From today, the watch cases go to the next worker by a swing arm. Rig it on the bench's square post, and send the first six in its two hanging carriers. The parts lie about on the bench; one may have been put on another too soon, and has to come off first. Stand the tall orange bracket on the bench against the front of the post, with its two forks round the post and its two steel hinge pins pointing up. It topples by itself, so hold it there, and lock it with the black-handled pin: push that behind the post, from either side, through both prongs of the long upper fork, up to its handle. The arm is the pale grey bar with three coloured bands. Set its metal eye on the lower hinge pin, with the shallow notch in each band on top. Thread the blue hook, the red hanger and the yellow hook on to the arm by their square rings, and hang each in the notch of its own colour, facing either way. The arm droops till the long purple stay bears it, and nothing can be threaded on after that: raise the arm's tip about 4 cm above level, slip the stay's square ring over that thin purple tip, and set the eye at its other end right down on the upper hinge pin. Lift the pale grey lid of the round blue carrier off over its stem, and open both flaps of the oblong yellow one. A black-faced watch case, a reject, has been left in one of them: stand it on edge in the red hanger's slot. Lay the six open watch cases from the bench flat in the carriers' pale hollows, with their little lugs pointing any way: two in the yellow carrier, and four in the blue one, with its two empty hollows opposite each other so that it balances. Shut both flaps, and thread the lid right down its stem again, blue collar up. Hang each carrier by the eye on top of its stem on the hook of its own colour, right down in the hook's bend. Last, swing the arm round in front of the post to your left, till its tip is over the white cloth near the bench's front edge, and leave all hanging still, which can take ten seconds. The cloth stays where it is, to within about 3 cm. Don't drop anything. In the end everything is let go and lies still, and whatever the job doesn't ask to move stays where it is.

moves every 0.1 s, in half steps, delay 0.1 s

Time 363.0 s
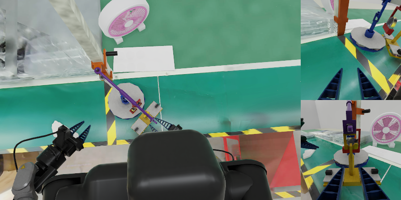C581 R502767272425509565565500576031e580713187 L426774267552543574585478453031e406695175

L358460428478484501500e467426490
L445480473492494501500e486470498
L491496493
hold
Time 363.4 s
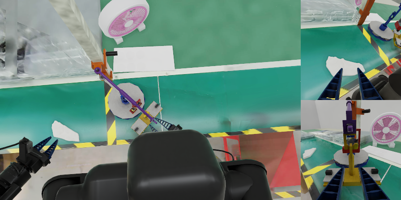C581 R502767272425509565565500576031e580713187 L401768255545553572589472465031e399681172

hold
hold
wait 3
R509494505500496498481
R519490510499490496481
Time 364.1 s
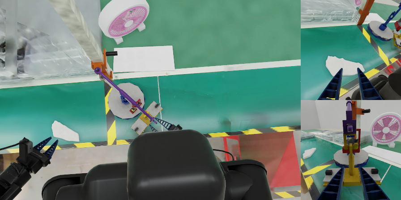C581 R502766273424509565565500576027e581713188 L402768254545553572589472465031e399681172

R525490513499488494489
R523488511501488494500
R523488511501488496500
R523490511501488496500
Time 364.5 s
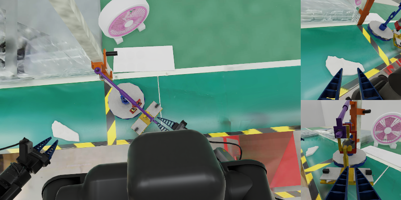C581 R507764275420512559559499581012e590711192 L402768254545553572589472465031e399681172

R523490513501488494500
R522488515501488494500
R522488515501486496500
R523490513499488496500
